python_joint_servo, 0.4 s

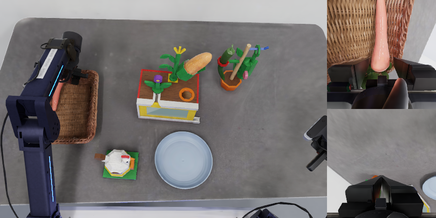R joints -40 68 78 -76 -18 -82, 225 -420 237, 47 0 -88, -64 69 -34, 0. L joints -2 137 123 -66 -30 -3, 503 368 57, 13 49 -86, -8 87 48, 49. Camera 11 10 865, 43 -3 -90, 0 -100 4
right.servo_j([-0.705, 1.190, 1.358, -1.321, -0.320, -1.440])
right.gripper.move(0.000)
left.servo_j([-0.035, 2.389, 2.151, -1.157, -0.526, -0.046])
left.gripper.move(0.049)

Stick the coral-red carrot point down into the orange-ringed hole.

left.servo_j([-0.031, 2.402, 2.151, -1.148, -0.526, -0.037])
left.gripper.move(0.000)
